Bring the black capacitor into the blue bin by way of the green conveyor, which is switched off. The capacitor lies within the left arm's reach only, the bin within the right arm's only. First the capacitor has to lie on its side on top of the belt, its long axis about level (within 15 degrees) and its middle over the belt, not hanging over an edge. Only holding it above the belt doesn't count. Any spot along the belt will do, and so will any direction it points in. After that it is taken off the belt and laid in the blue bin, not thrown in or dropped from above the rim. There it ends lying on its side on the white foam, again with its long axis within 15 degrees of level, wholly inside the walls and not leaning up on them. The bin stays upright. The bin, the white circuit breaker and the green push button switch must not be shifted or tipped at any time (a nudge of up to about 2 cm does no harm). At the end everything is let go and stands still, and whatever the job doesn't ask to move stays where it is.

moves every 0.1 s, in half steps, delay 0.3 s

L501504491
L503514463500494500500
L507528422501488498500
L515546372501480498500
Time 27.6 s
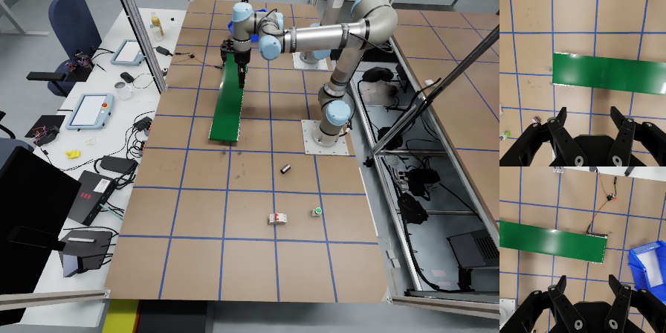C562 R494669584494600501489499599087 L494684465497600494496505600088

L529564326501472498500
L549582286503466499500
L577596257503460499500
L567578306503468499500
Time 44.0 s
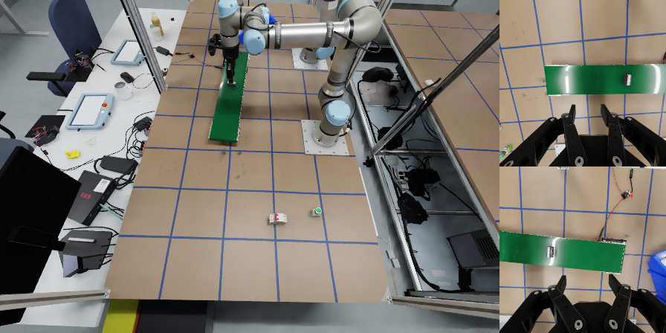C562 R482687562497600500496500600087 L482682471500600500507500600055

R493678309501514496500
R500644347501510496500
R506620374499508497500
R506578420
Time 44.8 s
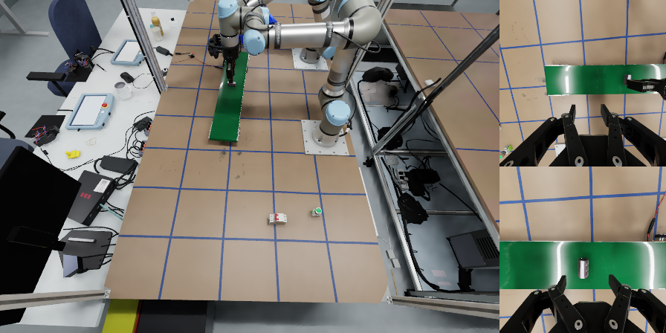C562 R478721525500600500505500600087 L482682471500600500507500600055

R501502496
hold
hold
hold
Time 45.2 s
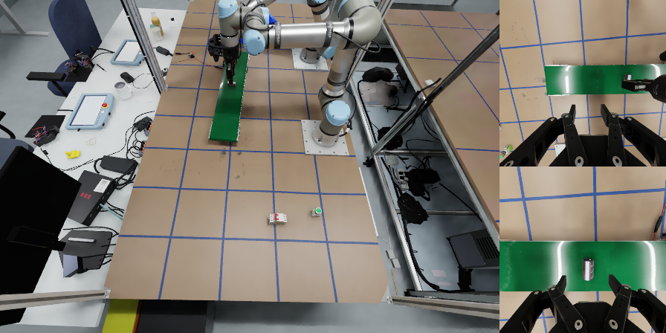C562 R478724522500600500506500600087 L482682471500600500507500600055

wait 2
R499524504
R500568510500502500500
R501592513
R503584514
R503560509
R503536507
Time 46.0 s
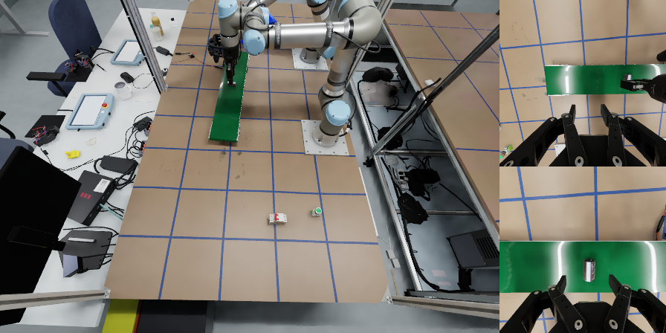C562 R478726522500600500506500600087 L482682471500600500507500600055

R502520504
R502510504
R502506504
R501504503
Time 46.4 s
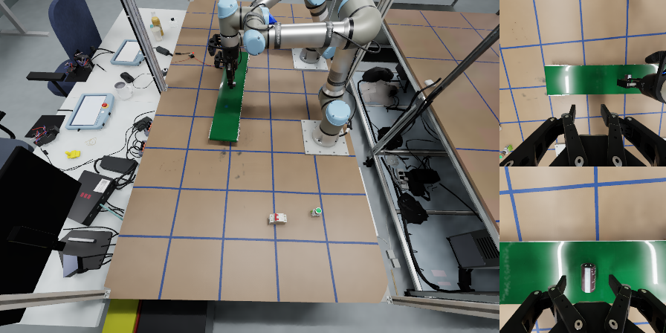C562 R478734523500600500507500600087 L482682471500600500507500600055

hold
hold
hold
hold
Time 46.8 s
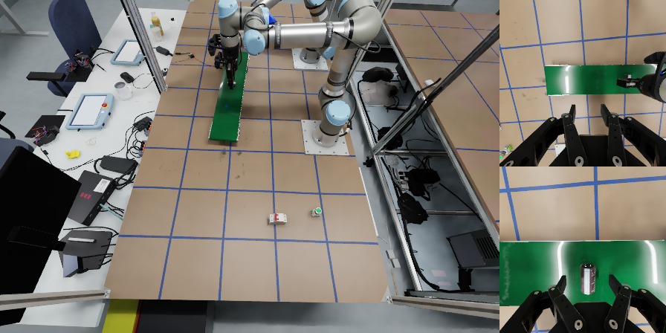C562 R478735524500600500507500600087 L482682471500600500507500600055

hold
R500498500500502500460
R500498500500502500460
R500498500500502500460
hold
R500498500500500500460
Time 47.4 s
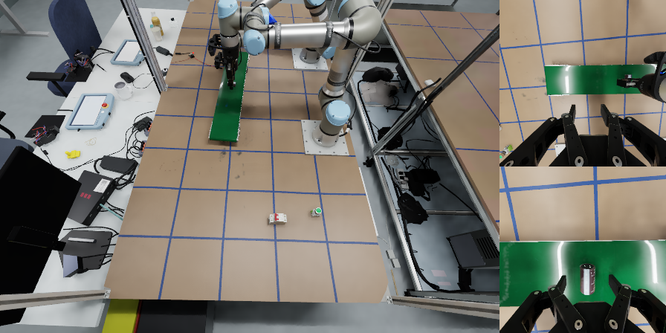C562 R478736524500600500507500600087 L482682471500600500507500600055

R500498500500500500460
R500498500500500500460
R500498500500500500460
R500464500500500500461
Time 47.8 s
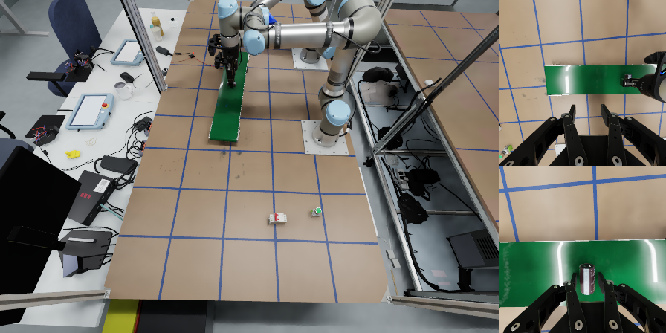C562 R478736524500600500508500600047 L482682471500600500507500600055

R500432500500500500469
R503394521500500500469
R508366542500500500469
R514362575
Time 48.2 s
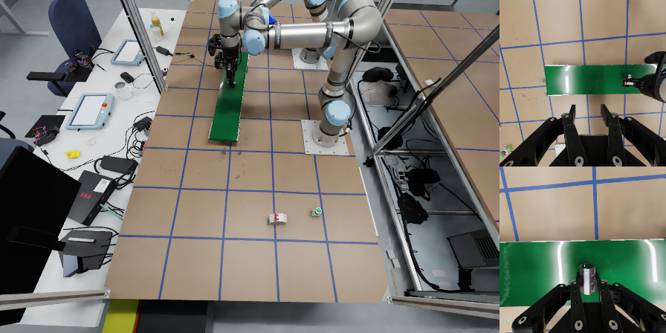C562 R478735524500600500508500600031 L482682471500600500507500600055

R519364600
R520386601
R521410594
R517440567
